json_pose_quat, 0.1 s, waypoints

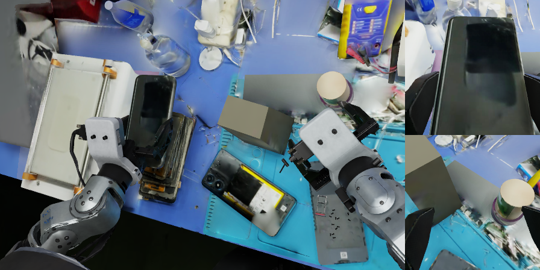R 269 -84 102, 62 57 -54, 66 -75 -5, 80. L 261 181 137, 82 -3 -57, -4 -100 0, 74. Camera 170 -197 718, 12 43 -90, 10 -90 -42
{"right": {"position": [0.269, -0.084, 0.102], "rotation": [0.189, -0.826, -0.297, -0.441], "gripper": 0.080}, "left": {"position": [0.261, 0.181, 0.137], "rotation": [0.008, 0.885, -0.021, 0.465], "gripper": 0.074}}

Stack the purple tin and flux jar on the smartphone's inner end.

{"right": {"position": [0.277, -0.100, 0.083], "rotation": [0.163, -0.843, -0.263, -0.441], "gripper": 0.082}, "left": {"rotation": [0.011, 0.884, -0.019, 0.467], "gripper": 0.033}}
